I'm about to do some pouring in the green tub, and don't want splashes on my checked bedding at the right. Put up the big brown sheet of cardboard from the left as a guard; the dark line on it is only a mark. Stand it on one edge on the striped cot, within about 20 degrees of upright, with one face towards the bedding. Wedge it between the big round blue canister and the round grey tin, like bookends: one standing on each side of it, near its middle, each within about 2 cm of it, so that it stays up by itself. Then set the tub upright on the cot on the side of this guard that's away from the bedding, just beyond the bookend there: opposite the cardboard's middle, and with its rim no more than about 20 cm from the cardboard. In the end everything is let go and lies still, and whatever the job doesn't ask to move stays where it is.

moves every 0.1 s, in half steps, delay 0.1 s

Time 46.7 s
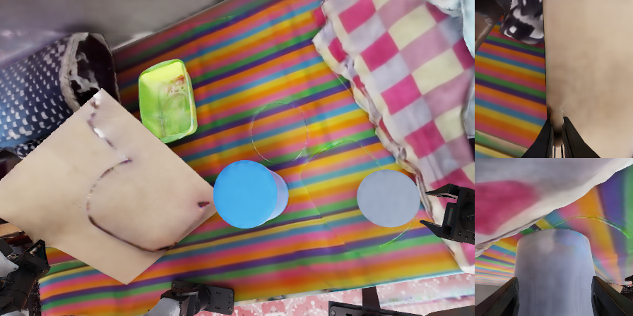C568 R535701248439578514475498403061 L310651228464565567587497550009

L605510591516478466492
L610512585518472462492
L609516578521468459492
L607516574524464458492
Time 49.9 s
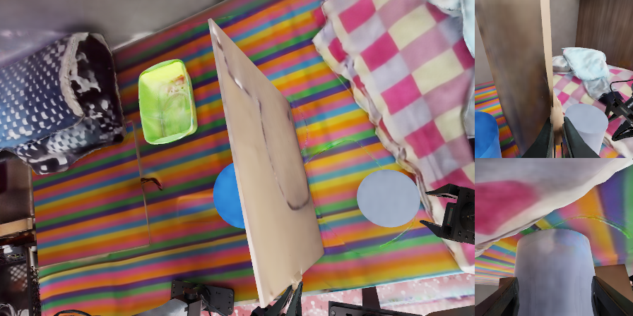C568 R535701248439578514475498403061 L474643213539501592592496461009

L481510484500488509492
L483506499500488504492
L483502508500488500492
L485500508499488497492
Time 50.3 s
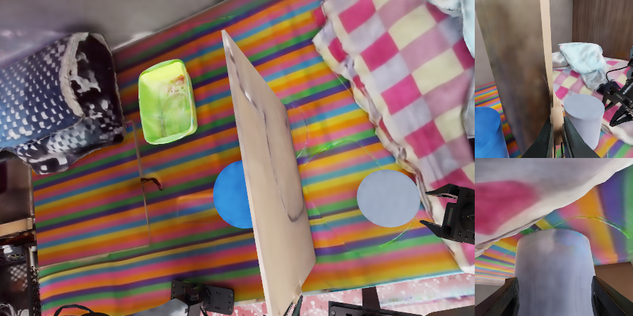C568 R535701248439578514475498403061 L473644210539501592592500461009

L486502507500488500492
L488504507500488500492
L490502507500492500492
L494504504
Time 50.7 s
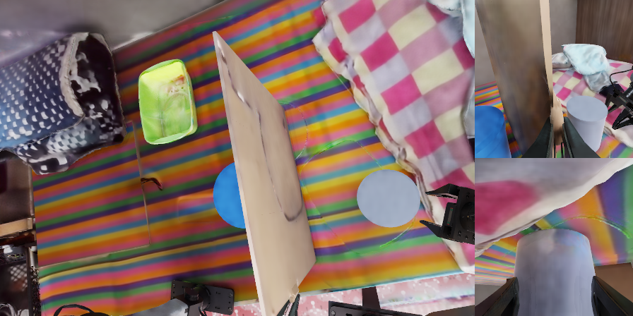C568 R535701248439578514475498403061 L472643211536501593593499464009

L499504502
L499504502
L502504501
L502504501
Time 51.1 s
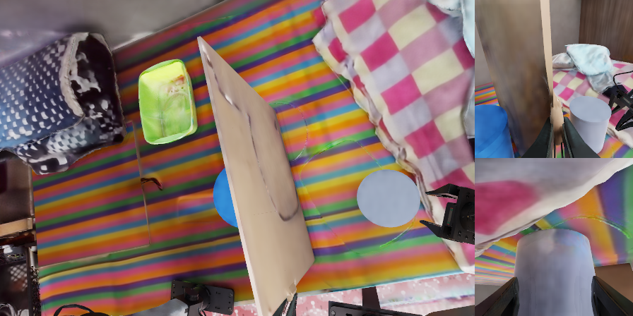C568 R535701248439578514475498403061 L471643211534501594594499466009

L503504499
L503502499
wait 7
R487500505
R475500510
R456498515
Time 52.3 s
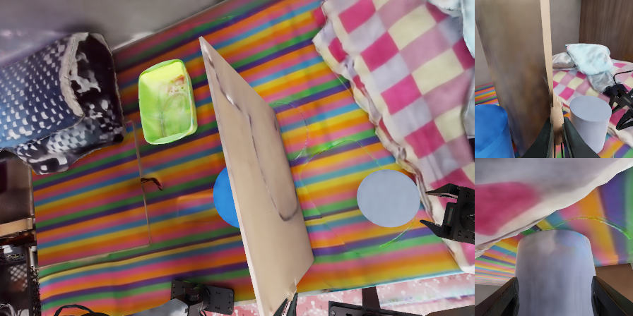C568 R534702248440579514475498403061 L471644211534501594594500466009

R441494517
R430488518
R425482518
R410476522504504502500 L497500501
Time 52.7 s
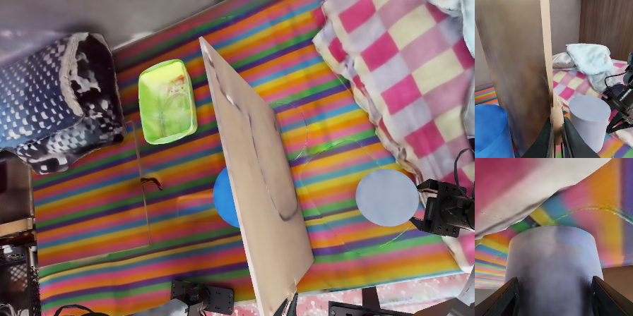C568 R525704250440579511478497403061 L471644211534501594594500466009

R397476527503506504500 L494500499
R388476527502506505500 L490500498
R384476525499508506500 L487500499
R390476521497510505500 L486498498
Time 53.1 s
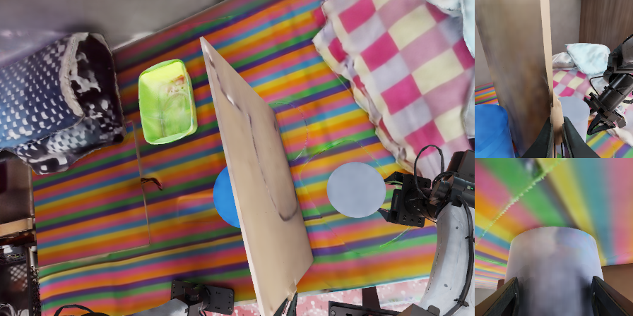C568 R508704255441580512480500402061 L471644211534501594594500466009

R396476520497512507500 L482494496
R411478516497512507500 L480494495
R424480511495510506500 L480494495
R437480508496510505500 L484494497
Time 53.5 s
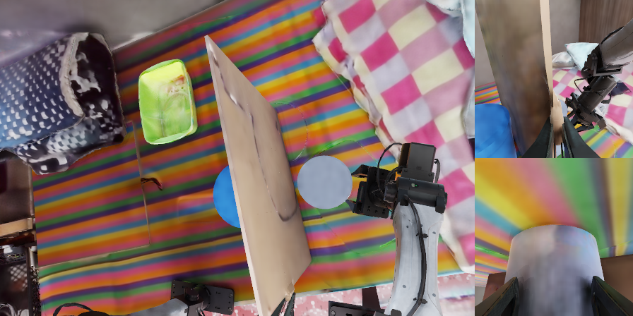C568 R494704259441580512479499402061 L470644210535501594594500465009

R443480509498508504500 L488494497
R453480507500506504500 L490500498500498500493
R458480505500506504500 L490504498501498503492
R472480502 L492508498
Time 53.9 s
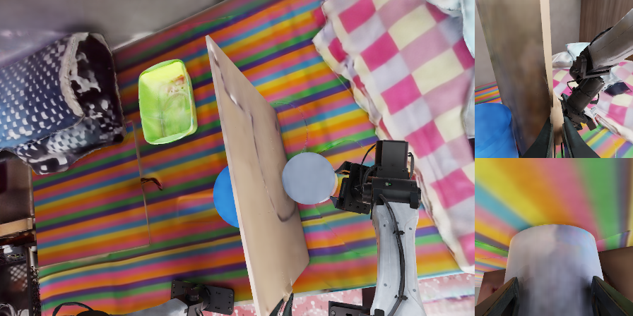C568 R486704261441580512477498403061 L469645210534501594594501466009

R481480498 L492512498502500505492
R487480499 L494512499
R487480499 L496510500
R489480499 L496510498
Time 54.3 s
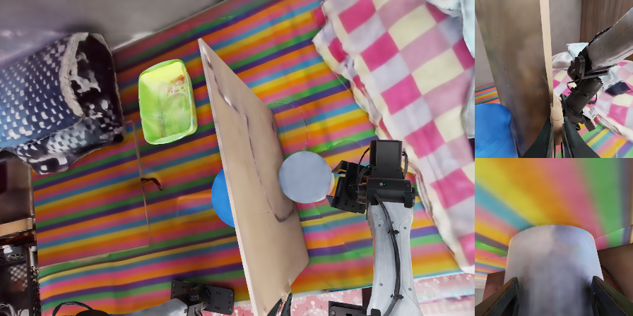C568 R485704261441580512475496403061 L468645210534501594594501466009

R489480499 L496510498
R490482498 L496510498
R492488498 L496510498
R494494499 L497510501
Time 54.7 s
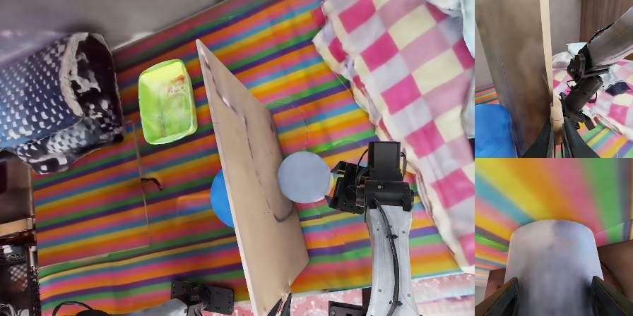C568 R485701261441579514475498403061 L468645210535501594594501465009

R496498500 L498510499
L500510500
L500510500
L500510500
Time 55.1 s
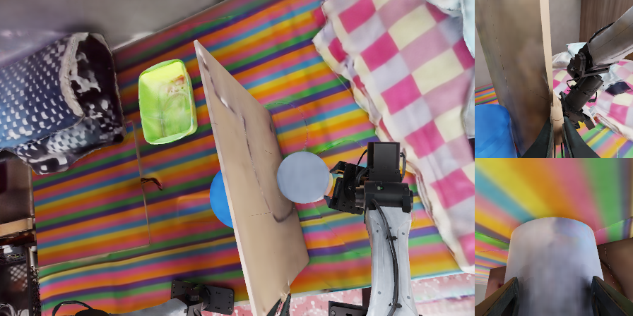C568 R484701261440579514475498403061 L468645210535501594594501465009

L500510500
L500508500
L500510500
L499508502
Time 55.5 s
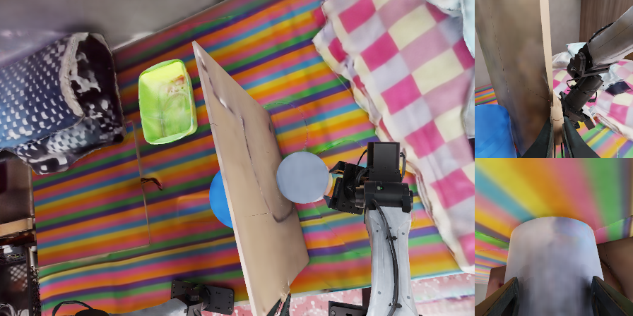C568 R484701261440579514475498403061 L468645210535501594594501465009

L500508500
L502508501
R508492497 L502508501501498503532
R517484497 L502508501501498503532
R535466492 L501504494500506500521
R554448494 L498484486498516490500
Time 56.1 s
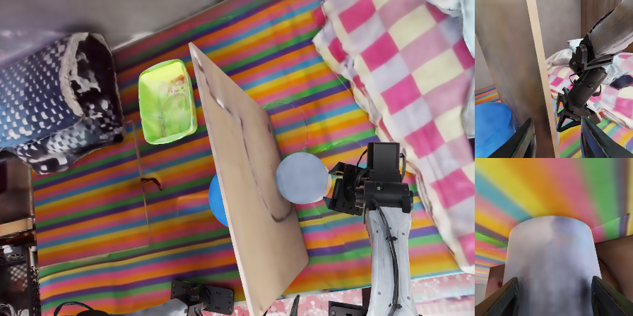C568 R484700258439578510476494403061 L468648210534502594594508466040

R556444508511500496500 L493482472496530489500
R550452517514500493500 L494478462494542489500
R532472513510498493500 L490474460494536484500
R524484509507500494500 L486474460491526481500
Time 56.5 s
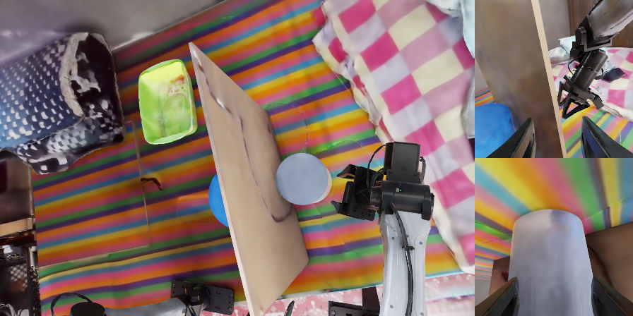C568 R489694257438578512476495403061 L464648206546502589588510454040

R522490510507500494500 L468482494489516481500
R522490510505502494500 L449484529486508478500
R520490509504502495500 L429490571479502470500
R520490509504502495500 L423498599474498470500
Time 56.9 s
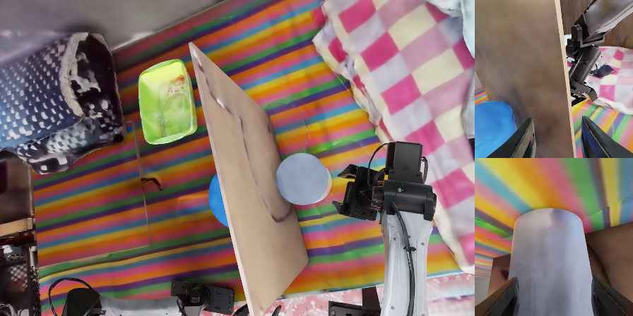C568 R490693258438578512477496403061 L455649209549505587587509451040

R516494508503502495500 L421510611468492474500
R511496505 L427516607465490477500
R508500502 L431514605459484479500
R506502501 L434506604458480482500
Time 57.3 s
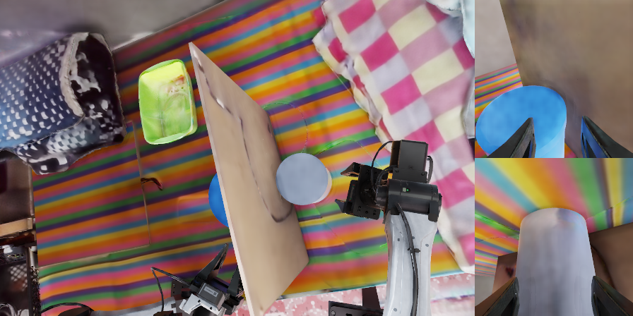C568 R491692259439578513476498403061 L436658231530520593595505468040

R504502500 L435486602457476478506
L435480604458474476506
L433484605458474476500
L428484606461474475500
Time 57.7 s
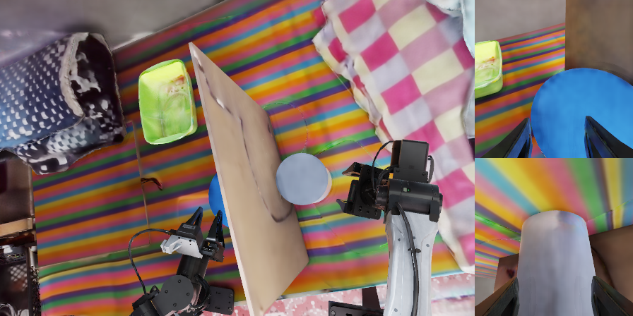C568 R492692259440579513476498403061 L418663249505546589600502493045

L426484607464476474500
L423484607468478474500
L421488611473484474505
L419486612479488475505
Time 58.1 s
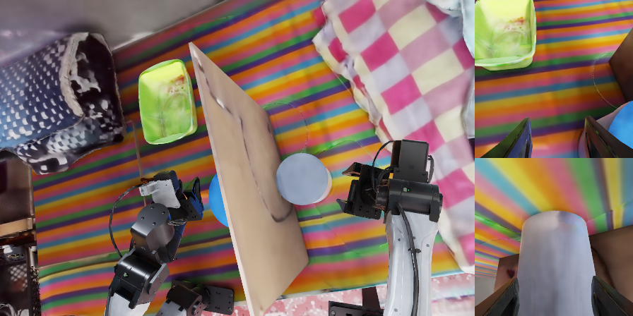C568 R492692259440579513476498403061 L400669266490570571599498516048

L413490614485494475500
L412494616487498476500
L408496616492502479500
L407496618497504479500
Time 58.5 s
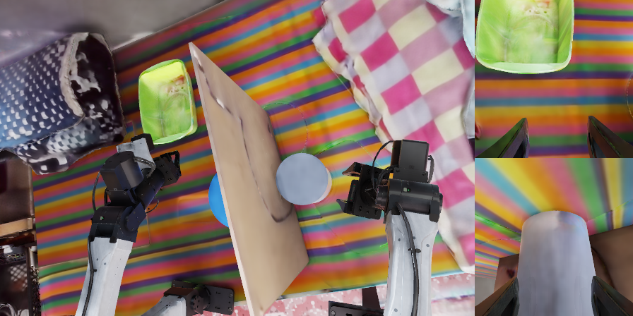C568 R492692259440579513476498403061 L382676283491582557596493526050

L401494617502506481500
L396492617507508481500
L389488614512508484500
L384488611516508485500
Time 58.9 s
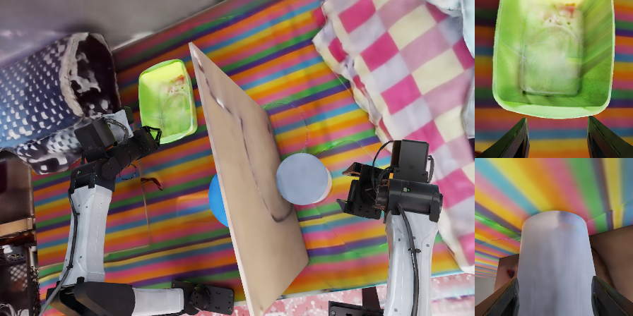C568 R492692259440579513476498403061 L363682300498586551595486528050

L384494607521508488500
L385504603525508490500
L414524584522508491500
L441536569521508492500
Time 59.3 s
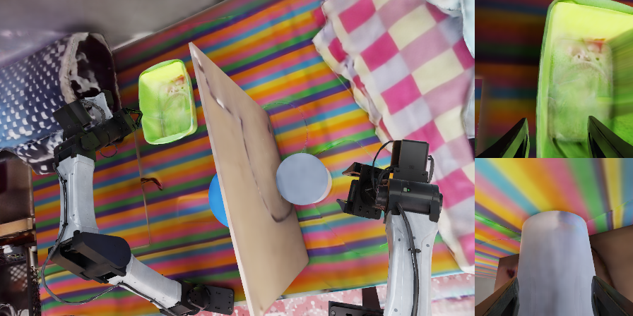C568 R492692259440579513476498403061 L343690314502584554594480527050

L474524550519506493500
L491508538518504495500
L494484526517502497500
L497482516511502496500
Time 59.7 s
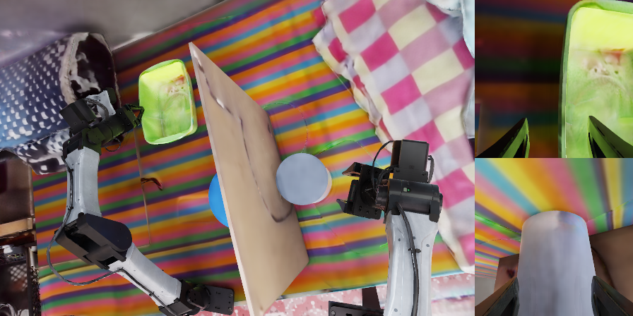C568 R492692259440579513476498403061 L340697319504581558595479524050

L498484510509502495500
L497480512509502495500
L497480512509502495500
L497480512509500495500
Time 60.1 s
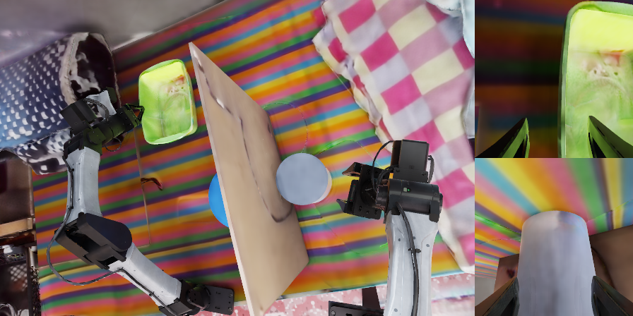C568 R492692259440579513476498403061 L341697319505581558595478523050

L495482511508500497500
L493482510507498499500
L491484509
L492486507
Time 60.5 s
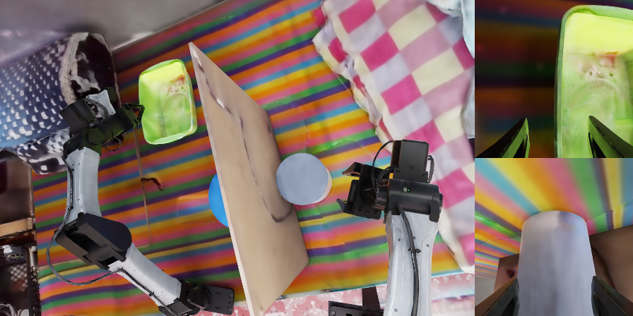C568 R492692259440579513476498403061 L341696320506580560595476522050

L495490506
hold
hold
hold
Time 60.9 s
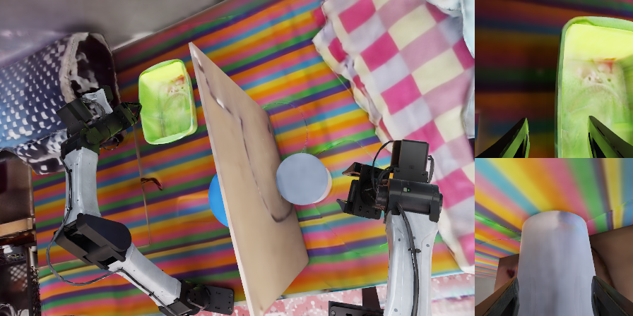C568 R492692259440579513476498403061 L340695321506579561594476522050

hold
hold
hold
hold
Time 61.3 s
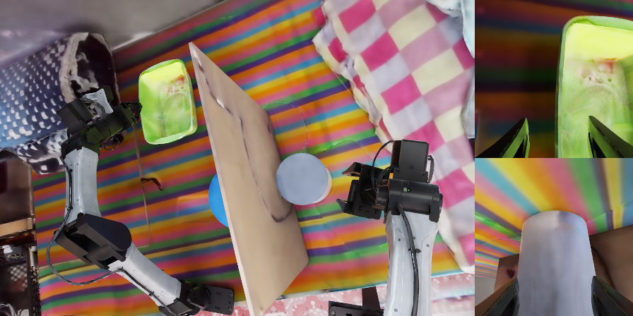C568 R492692259440579513476498403061 L340695321506579561594476522050

hold
L506512505500504500500
L512524512500508500500
L521550521500512500500
L532570526500516500500
L534568518498514499500
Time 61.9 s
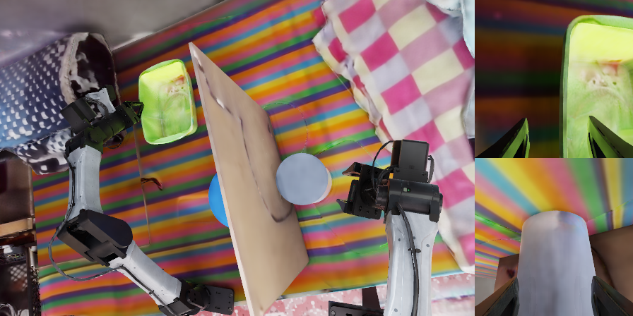C568 R492692259440579513476498403061 L339700324506578563595476521050

L538564509496512500500
L537542502496510500500
L531532495494510499500
L526526492494508499500
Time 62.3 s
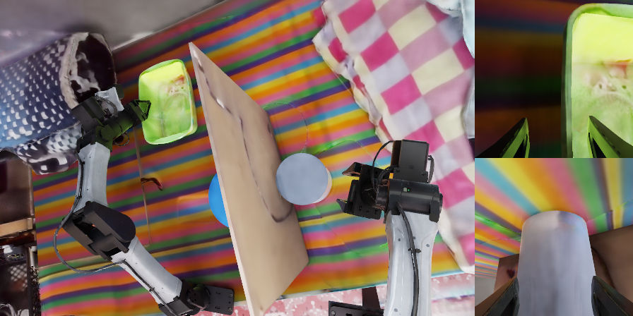C568 R492692259440579513476498403061 L341705326507577563595476519050

L524526491494508499500
L524526491495508497500
L524526491495508497500
L520520494495506497460
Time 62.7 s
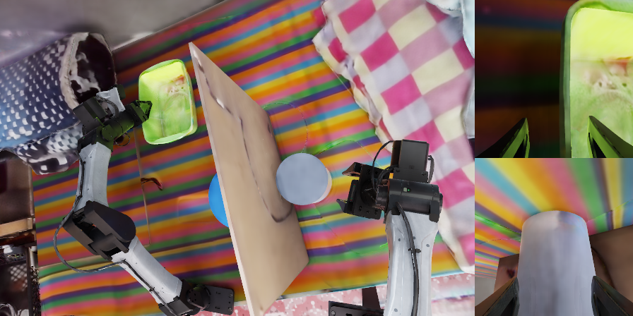C568 R492692259440579513476498403061 L342707325508578562595476518050

L517512497496504498460
L510506498498502499472
L504504495498500499490
L500504496
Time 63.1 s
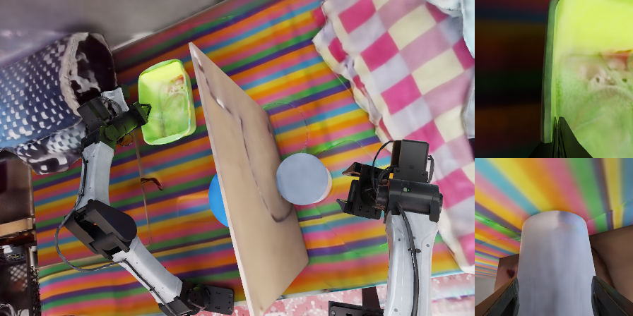C568 R492692259440579513476498403061 L344708325510578562596475515003

L498504495
L500504496
L499490493
L500476491
L507454470
L512432450
L519434427
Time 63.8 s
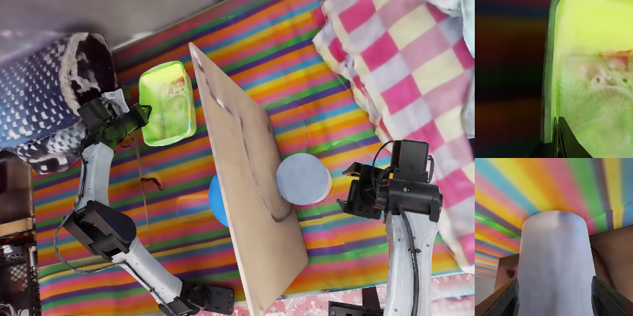C568 R492692259440579513476498403061 L346707321512580559595475516003

L518438415507496503499
L509440434511496505499
L504440453511496505499
L492440483513496506499
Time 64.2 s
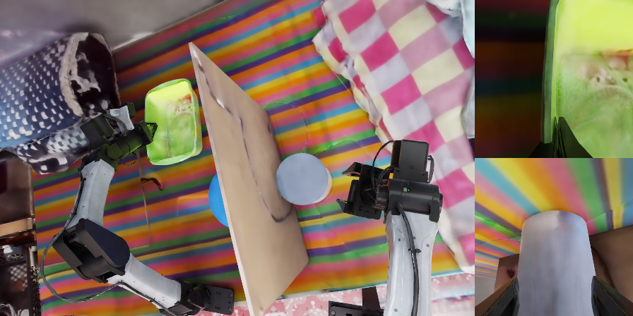C568 R492692259440579513476498403061 L352707307513582556595474516003

L485440499513496506499
L481440509514496507499
L480440510515496505499
L481440511515496505499
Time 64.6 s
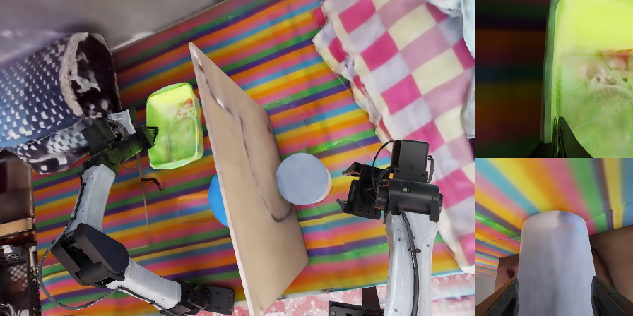C568 R492692259440579513476498403061 L352707306513582556595475516003

L481440511514496504499
L481444511514496504499
L484456510512496503499
L489472510508498502499
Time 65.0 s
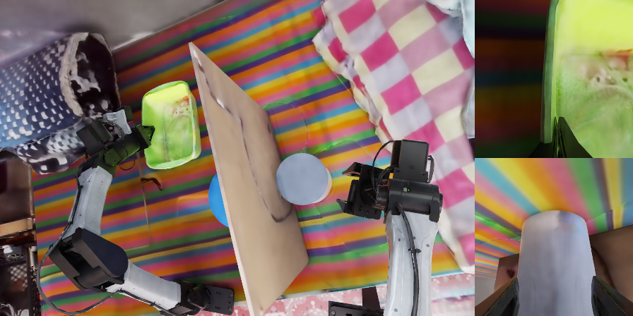C568 R492692259440579513476498403061 L351701306510580559596476516003

L494486508
L497492507
L498492508
L500494504
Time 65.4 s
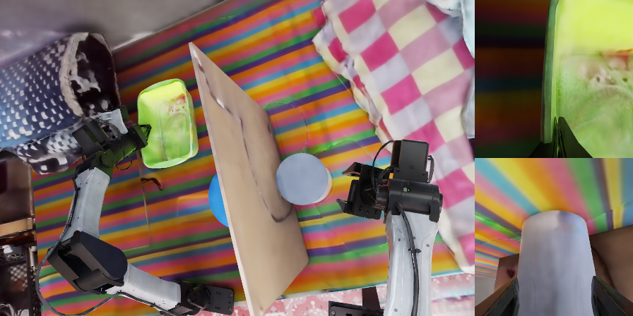C568 R492692259440579513476498403061 L350699307509579561596476516003

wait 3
L506502487
L510502474
L521502437
L531502402
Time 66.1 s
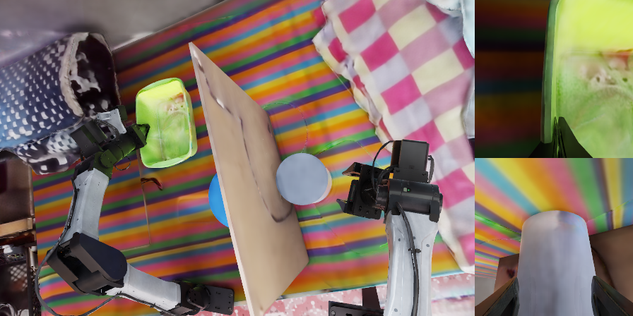C568 R492692259440579513476498403061 L350698304509578562596476516003

L539502375
L542502363
L547512358
L547520358
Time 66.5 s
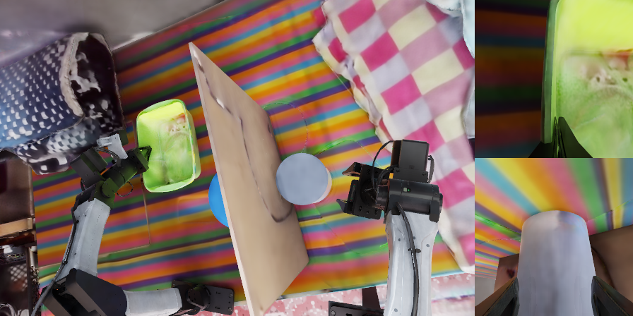C568 R492692259440579513476498403061 L356695283508578562595475518003

L549526357496502500499
L551528358496498500499
L553526364496496500499
L551530367495492497499
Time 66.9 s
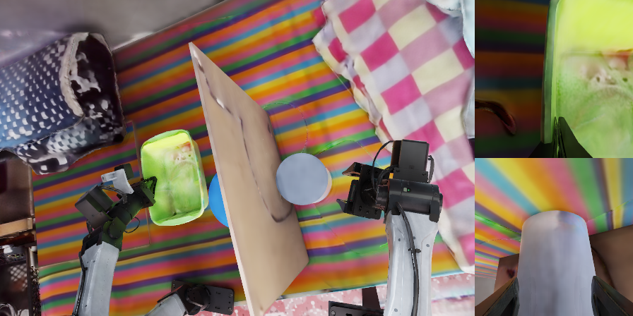C568 R492692259440579513476498403061 L363694260505577564595476521003

L543546390493492497499
L537560411493492497499
L527574438491496496499
L519578454489496495499
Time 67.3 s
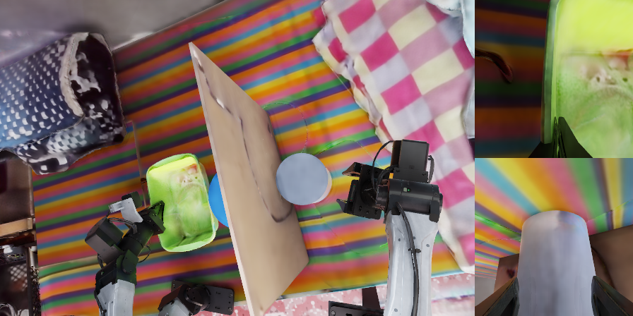C568 R492692259440579513476498403061 L368698246502576565594477524003

L511570472489498495499
L511562476489498495499
L509550480489498495499
L509546480487500494499
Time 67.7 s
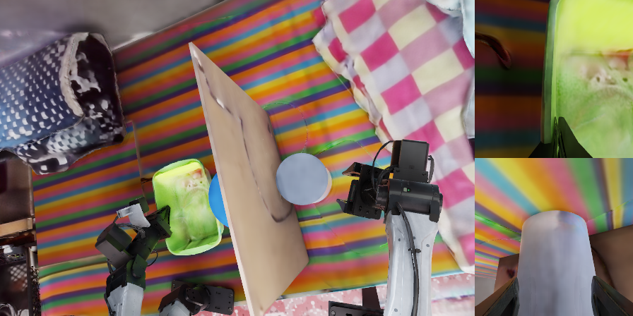C568 R492692259440579513476498403061 L369702244501575566594477525003

L509542482487500494499
L509540482489500495499
L509538482489500495499
L510538483489500495499
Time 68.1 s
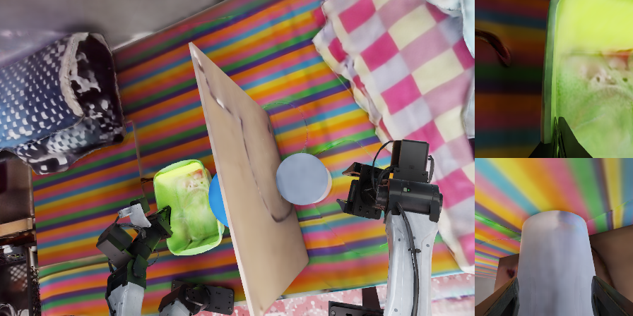C568 R492692259440579513476498403061 L369703244501576565594477525003

L509532485491500496499
L504518491
L502508496
hold
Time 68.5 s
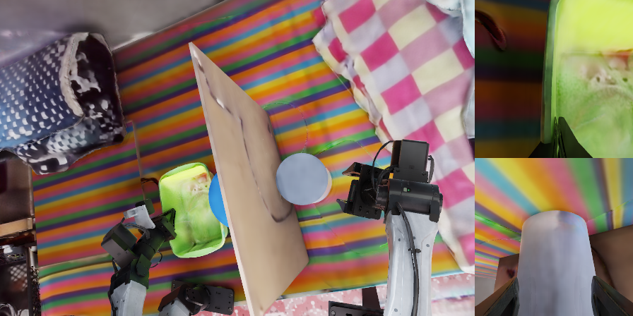C568 R492692259440579513476498403061 L370707242503578562593475526003

hold
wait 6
L498502499499500502540
L498502499499500502540
L501502498498500499527
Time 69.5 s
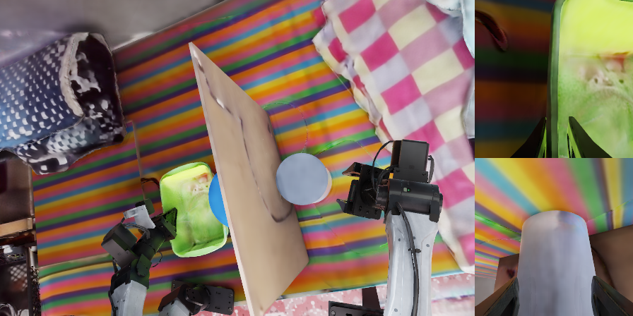C568 R492692259440579513476498403061 L369707242502578562593476527041

L501502498498500499505
hold
hold
hold
